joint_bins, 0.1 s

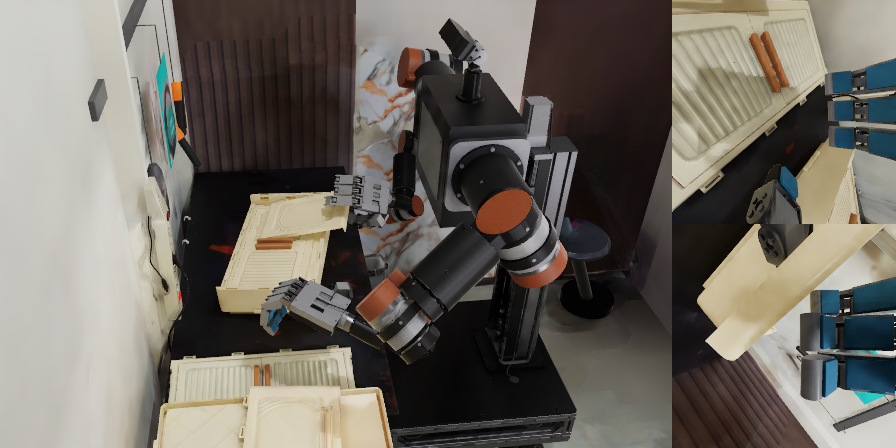R joints 101 -76 2 69 -123 -81 -103, 318 -240 148, 72 -57 -40, -50 -3 -86, 0, tips -100 -72 131, -88 -95 124, -49 -85 86, -25 -100 82. L joints -146 -69 34 94 70 -81 49, 446 237 133, 27 -20 -94, 96 2 27, 56, tips -100 60 138, -109 131 141, -81 146 139, -50 154 133. Camera 501 1559 1322, -9 -82 -56, -99 11 0

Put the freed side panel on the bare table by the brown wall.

128 129 129 134 129 131 125 0 128 128 128 128 128 128 128 128 128 128 128 128 128 128 128 128 128 128 128 99 128 128 128 128 128 128 128 128 128 128 128 128
